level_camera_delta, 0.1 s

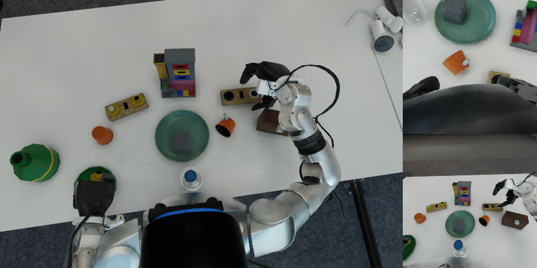R 129 565 285, -55 82 -18, -31 1 95, 71, tips -28 40 122, -28 126 123, -53 48 55. L -292 659 27, -33 94 11, 33 0 94, 17, tips 23 69 120, 27 102 117, 58 47 55. Camera 725, 0 96 29, 100 0 0

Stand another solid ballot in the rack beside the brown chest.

R500500500500500500507t500500500i500500500 L500497501501499499490i500500500
